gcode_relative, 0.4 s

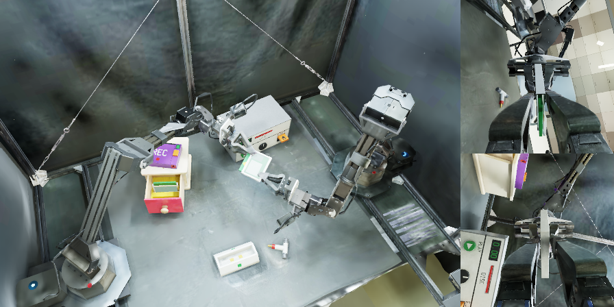R 32 -81 181, 78 63 3, -21 22 95, 10. L 105 -83 200, -85 -51 -12, -24 17 95, 10. Camera -480 242 1075, 56 -24 -80, -39 -92 0

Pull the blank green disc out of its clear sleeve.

T1 G91 G1 X-0.3 Y0.4 Z0.3 A0.1 B-0.1 C0.1 S30.8
T2 G91 G1 X0.5 Y0.0 Z0.0 A0.0 B0.0 C0.0 S0.0
